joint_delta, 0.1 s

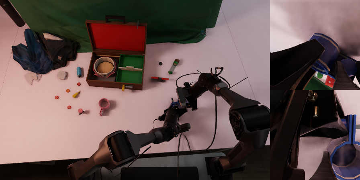R joints 8 107 -61 22 51 -105, 314 -197 32, -3 27 -96, 99 11 0, 54. L joints -67 127 -78 82 32 24, 289 -147 26, 70 -33 -64, -11 84 -54, 22. Camera -2 56 903, 42 -1 -91, -7 -100 -2

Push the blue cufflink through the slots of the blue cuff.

R502501498497505500496 L499500500503501498490
